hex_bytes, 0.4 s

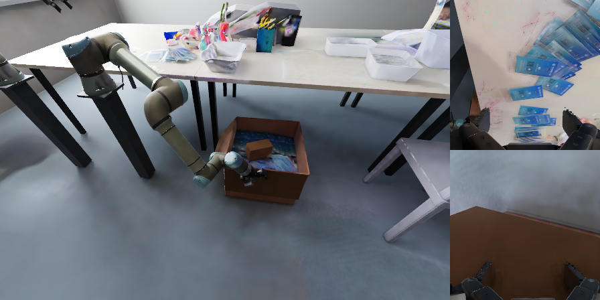R 182 900 618, 53 83 18, -85 53 6, 87. L -969 176 1376, 57 82 -8, 14 0 99, 87. Camera 450, -2 72 69, 100 2 0

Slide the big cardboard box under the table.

7DA8018027FB7E17FB00280080080080080080000D
